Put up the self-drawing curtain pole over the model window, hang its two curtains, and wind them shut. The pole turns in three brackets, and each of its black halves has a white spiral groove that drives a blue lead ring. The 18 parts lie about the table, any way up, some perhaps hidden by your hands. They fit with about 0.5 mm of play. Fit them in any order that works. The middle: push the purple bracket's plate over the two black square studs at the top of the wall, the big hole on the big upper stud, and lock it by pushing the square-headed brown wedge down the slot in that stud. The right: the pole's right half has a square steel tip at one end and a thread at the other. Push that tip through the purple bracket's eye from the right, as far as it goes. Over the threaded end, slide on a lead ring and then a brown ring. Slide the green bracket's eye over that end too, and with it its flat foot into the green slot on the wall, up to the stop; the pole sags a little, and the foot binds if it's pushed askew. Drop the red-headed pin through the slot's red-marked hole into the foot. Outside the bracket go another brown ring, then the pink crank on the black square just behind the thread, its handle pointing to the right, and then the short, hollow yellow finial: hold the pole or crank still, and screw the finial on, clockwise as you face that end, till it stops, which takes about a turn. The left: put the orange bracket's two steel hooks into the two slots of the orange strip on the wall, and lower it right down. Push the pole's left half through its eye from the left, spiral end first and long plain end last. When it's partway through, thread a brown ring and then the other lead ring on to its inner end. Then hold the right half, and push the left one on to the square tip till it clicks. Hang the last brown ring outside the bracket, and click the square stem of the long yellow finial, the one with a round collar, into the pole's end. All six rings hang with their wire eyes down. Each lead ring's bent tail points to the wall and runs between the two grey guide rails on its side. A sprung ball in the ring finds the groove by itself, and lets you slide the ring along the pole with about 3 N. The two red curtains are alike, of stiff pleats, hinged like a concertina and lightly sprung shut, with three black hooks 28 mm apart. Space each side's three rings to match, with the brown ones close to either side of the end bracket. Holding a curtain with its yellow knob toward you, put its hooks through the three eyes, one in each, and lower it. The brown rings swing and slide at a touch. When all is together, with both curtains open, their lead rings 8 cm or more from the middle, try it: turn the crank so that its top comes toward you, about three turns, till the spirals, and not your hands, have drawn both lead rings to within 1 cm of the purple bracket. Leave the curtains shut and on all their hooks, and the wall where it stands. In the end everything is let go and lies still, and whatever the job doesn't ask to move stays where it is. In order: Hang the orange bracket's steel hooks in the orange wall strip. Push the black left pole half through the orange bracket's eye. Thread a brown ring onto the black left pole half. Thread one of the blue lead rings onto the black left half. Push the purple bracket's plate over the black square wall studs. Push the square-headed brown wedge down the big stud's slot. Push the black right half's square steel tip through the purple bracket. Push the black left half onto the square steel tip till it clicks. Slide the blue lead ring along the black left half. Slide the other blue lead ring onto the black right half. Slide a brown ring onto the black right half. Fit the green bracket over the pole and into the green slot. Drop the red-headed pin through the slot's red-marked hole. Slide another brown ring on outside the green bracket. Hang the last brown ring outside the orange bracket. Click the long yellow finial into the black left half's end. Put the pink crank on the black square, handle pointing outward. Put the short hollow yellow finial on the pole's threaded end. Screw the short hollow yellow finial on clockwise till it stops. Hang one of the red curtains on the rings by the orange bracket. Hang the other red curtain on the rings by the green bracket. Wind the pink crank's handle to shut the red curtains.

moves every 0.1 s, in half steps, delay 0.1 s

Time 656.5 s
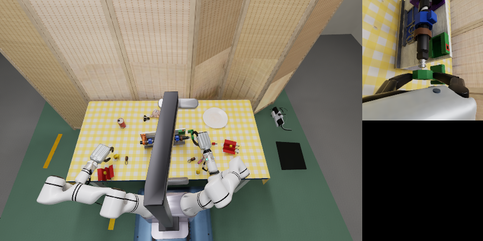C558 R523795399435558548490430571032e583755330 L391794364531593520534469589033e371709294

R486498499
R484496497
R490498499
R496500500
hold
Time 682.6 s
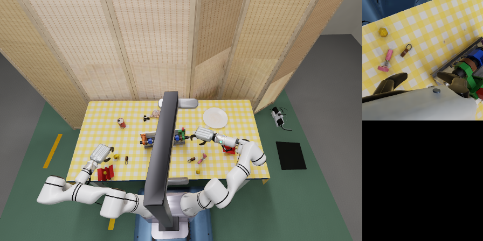C558 R528793388464592487413471539051e592717335 L391794364531593520534469589034e371709294

R492546469527480486500
R492550471527482486500
R494554474525482486500
R492554475527480486500
R494556478529480488500
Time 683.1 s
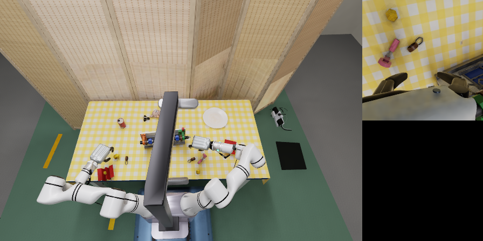C558 R527806381478597507404478515052e593723334 L391794364531593520534469589034e371709294

R495558480527480488500
R495556482527480488500
R495552484527480490500
R497534488514488495500
R497528492512490495500
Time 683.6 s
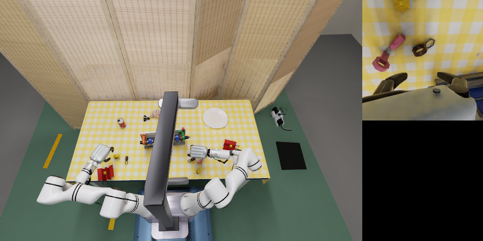C558 R526819377486595529401487494052e592733333 L391794364531593520534469589034e371709294

R496528494518486495500
R497530490516488495500
R496522494510492497500
R498518496508492497500
R498516498510492497500
